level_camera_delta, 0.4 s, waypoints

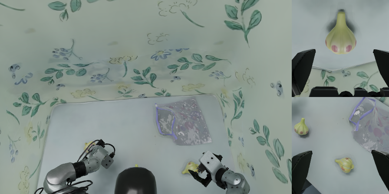R 186 807 151, -49 71 51, 72 0 70, 82. L -269 986 244, -41 87 29, -61 -2 -79, 80. Camera 1070, -1 88 48, 100 2 0

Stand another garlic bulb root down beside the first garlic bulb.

R500500500500500500500 L475538525499499499501
